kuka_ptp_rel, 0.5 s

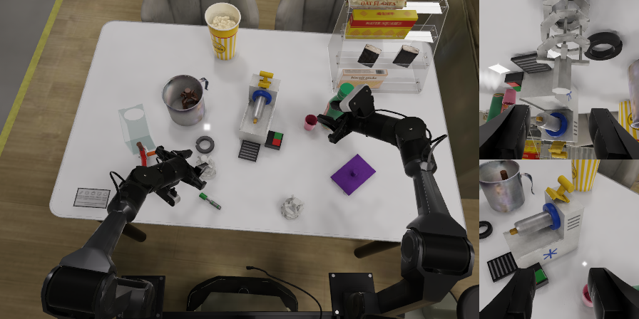R joints -5 102 -83 61 47 -81, 461 -176 241, 55 65 -53, 76 -65 0, 38. L joints -8 87 -48 -57 29 -107, 344 171 146, 57 -43 -70, 60 80 -1, 43. Camera 13 40 978, 38 1 -92, 6 -100 1

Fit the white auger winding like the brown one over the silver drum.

R: GRIP(38.5)
L: PTP_REL {A1 -3.72, A2 9.73, A3 0.49, A4 -24.76, A5 -6.47, A6 24.21}
L: GRIP(42.0)
